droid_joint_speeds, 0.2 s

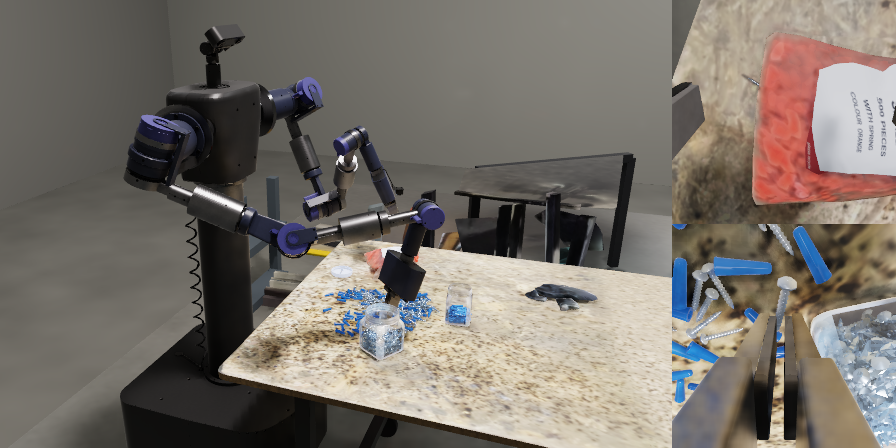R joints 159 -88 -115 -35 20 118 -16, 541 -193 47, -23 -23 -95, 68 -74 1, 3. L joints 60 95 -61 -116 14 132 -55, 434 309 154, 38 14 -91, 35 -94 0, 86. Camera 937 -1677 874, -32 88 -34, 94 34 0

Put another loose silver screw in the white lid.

[0.01, -0.05, 0.22, -0.07, -0.23, 0.13, -0.06, 1.00, 0.00, 0.00, 0.00, 0.00, 0.00, 0.00, 0.00, 0.04]
